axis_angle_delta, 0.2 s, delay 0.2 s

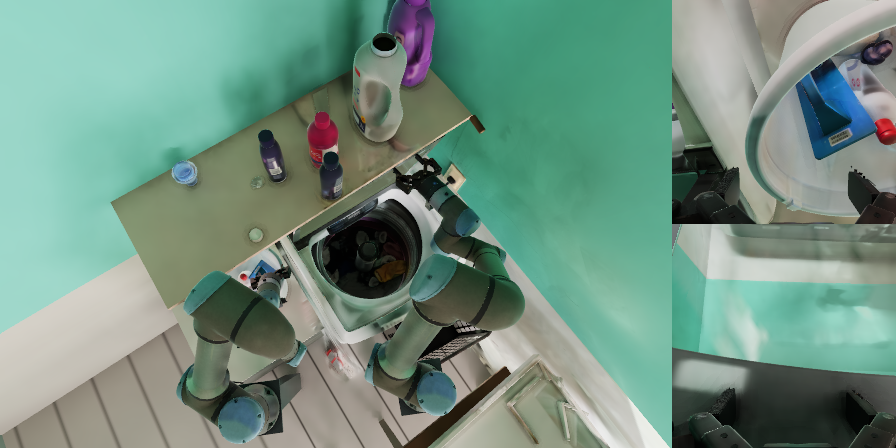R 712 -311 620, 87 42 -26, -43 90 0, 88. L 467 202 322, 53 6 -85, -19 98 -6, 88. Camera 146 -8 1750, 32 -4 -95, -12 -99 0

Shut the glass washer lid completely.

right position: 0.0 0.0 0.0; rotation: -0.82 -0.32 0.48 0.1
left position: 0.2 7.3 -3.7; rotation: -0.12 0.29 0.95 32.0
